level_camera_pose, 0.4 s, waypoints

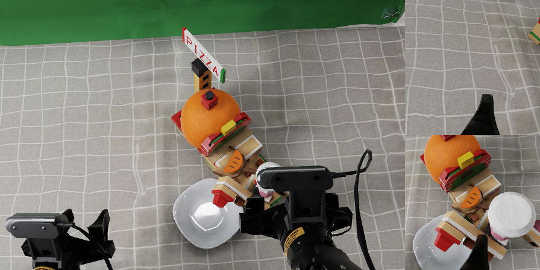R 117 665 181, -5 74 67, 100 1 6, 72. L -192 773 172, 18 58 80, 97 -22 -6, 58. Camera 929, 0 92 38, 100 0 0
R529666295495574567600501506072 L452693293518558580597478494058

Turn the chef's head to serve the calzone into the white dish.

R527669299498572570600500502072 L447692288517566573598492485058
